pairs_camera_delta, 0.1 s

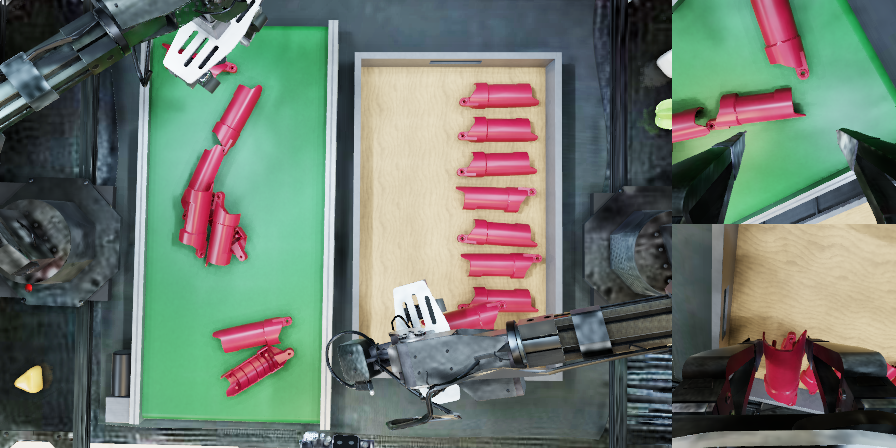R 143 149 768, 26 3 96, -26 -96 11, 37. L -148 -224 746, -10 5 99, 59 -80 10, 64. Camera 885, -3 -3 -100

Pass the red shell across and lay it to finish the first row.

R: position x=+36 y=+14 z=+2 rotation rx=+2.6 ry=+5.8 rz=+8.1 grip=-37 | L: position x=-22 y=-8 z=+9 rotation rx=+1.3 ry=-1.1 rz=-6.1 grip=+1
